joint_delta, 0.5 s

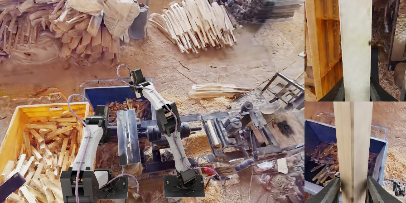R joints 26 139 121 -26 4 3, 589 66 728, 68 24 -69, 35 -94 1, 31. L joints -1 67 54 -71 -14 -7, 193 238 751, 10 24 -97, 13 -97 -22, 22. Camera -165 -2 1616, 57 -4 -82, -3 -100 3

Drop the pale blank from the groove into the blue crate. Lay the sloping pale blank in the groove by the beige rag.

R496552434634479488493 L249508482424461225495
